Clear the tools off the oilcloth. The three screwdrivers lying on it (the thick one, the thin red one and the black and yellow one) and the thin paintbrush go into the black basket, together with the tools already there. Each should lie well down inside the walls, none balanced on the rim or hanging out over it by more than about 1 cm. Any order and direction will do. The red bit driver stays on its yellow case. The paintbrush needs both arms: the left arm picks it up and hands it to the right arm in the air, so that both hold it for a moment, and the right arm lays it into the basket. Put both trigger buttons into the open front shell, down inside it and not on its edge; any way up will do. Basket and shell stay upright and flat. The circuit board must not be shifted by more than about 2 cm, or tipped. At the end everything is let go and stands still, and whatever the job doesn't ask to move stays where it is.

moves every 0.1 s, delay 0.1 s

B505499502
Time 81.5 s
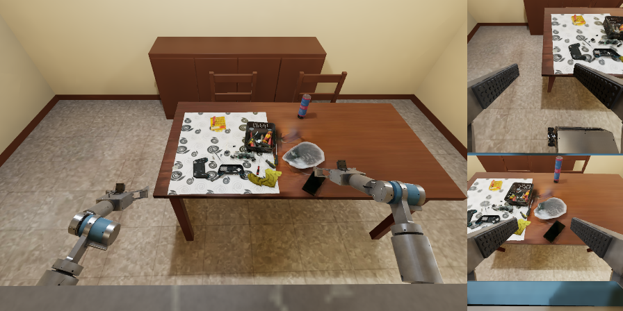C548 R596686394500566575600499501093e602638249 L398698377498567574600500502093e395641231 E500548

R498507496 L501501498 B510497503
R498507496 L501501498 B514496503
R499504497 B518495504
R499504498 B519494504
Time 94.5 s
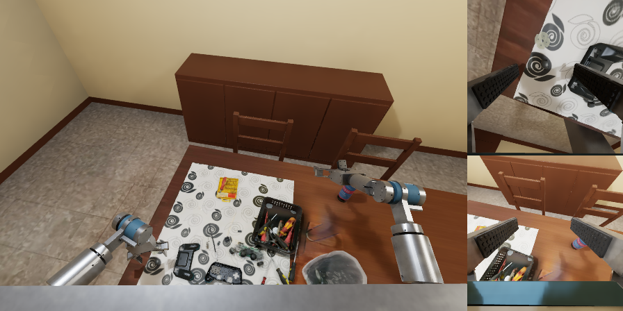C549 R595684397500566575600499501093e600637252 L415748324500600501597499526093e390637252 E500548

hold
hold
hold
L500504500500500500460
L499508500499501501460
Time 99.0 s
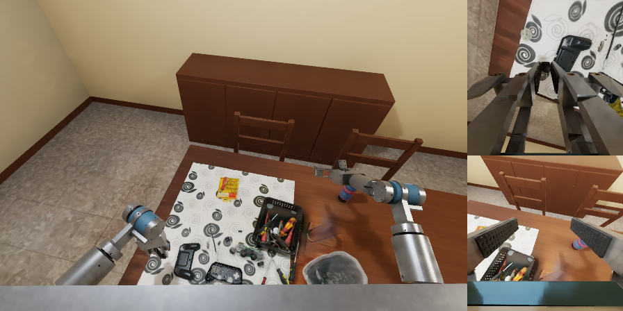C549 R595684397500566575600499501093e600637252 L428731322500600500597500523017e396638252 E500548

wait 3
L509503499500501499490e503500502
L533512497500501497490e511500506
L563520495500502495490e522499512
L586524491500504494490e532497516
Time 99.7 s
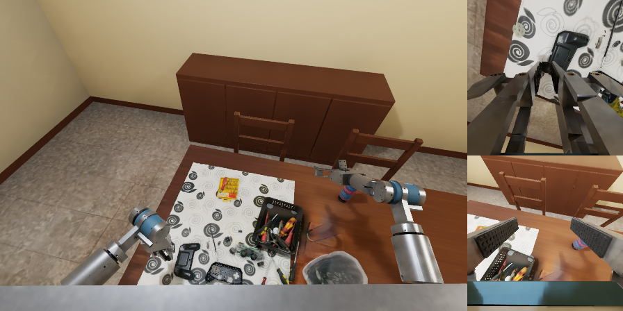C549 R595684397500566575600499501093e600637252 L437735321502600500597498522017e399638253 E500548

L598522487500504493490e537495518
L600519484501505493490e539493518
L591514484503505493490e537491516
L576509485503504494490e532491513
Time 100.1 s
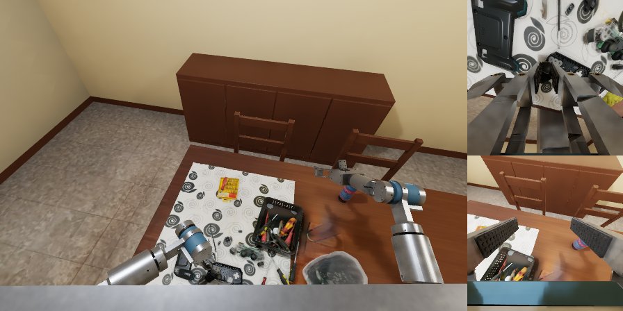C549 R595684397500566575600499500093e600637252 L478745315512599500598488517017e414636260 E500548

L556505488502503496490e527491511
L533502494501502498490e517494507
L513500498e507497503
L503499500
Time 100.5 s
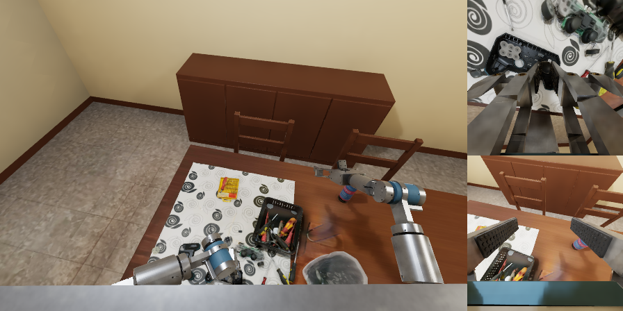C549 R595684397500566575600499500093e600637252 L498747310517599502598483512017e423633264 E500548

hold
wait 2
L504505500
L506511500501500500490
L506510500
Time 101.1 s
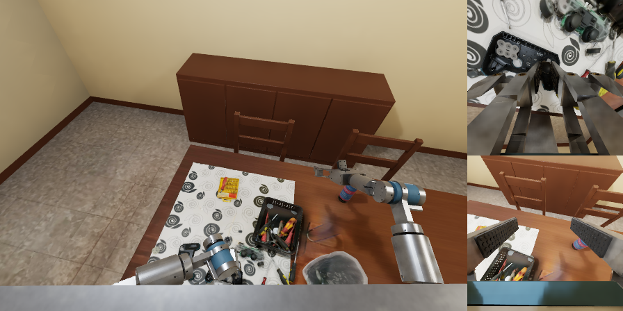C549 R595684397500566575600499500093e600637252 L499749310517599502598483512017e425632265 E500548

L503510500
L501510501
L500508500
L501506500
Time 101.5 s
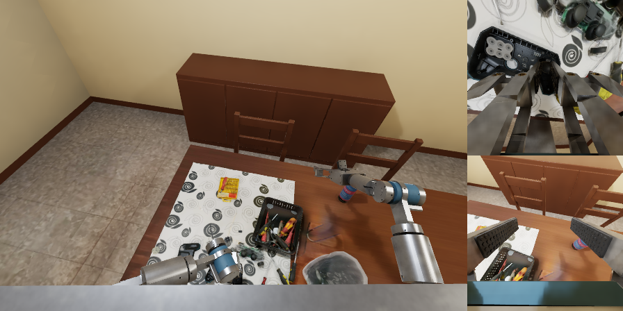C549 R595684397500566575600499500093e600637252 L500753310517599503598483512017e428631265 E500548

L501503500500500499514
L500500501500500499509
L499500500500500500507
hold
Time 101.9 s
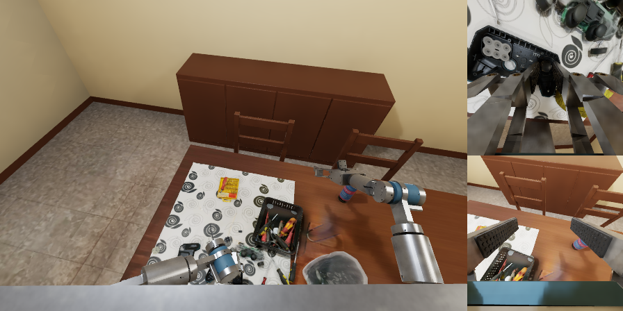C549 R595684397500566575600499500093e600637252 L501754310518598503598482512025e428631266 E500548

hold
hold
L499486500
L498472500
L491473497500500500515
